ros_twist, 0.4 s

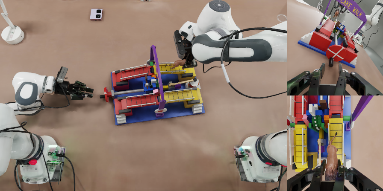R 400 -178 176, -5 14 -99, 99 17 -3, 33. L 282 302 61, -8 -93 -35, -85 -12 52, 38. Camera -94 15 1027, 35 1 -94, 1 -100 -1

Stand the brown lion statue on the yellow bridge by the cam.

right_twist: {linear: {x: 0.001, y: 0.002, z: 0.001}, angular: {x: 0.00, y: -0.01, z: -0.01}}
right_gripper: {position: 0.000}
left_twist: {linear: {x: 0.000, y: 0.000, z: 0.000}, angular: {x: 0.00, y: 0.00, z: 0.00}}
left_gripper: {position: 0.038}
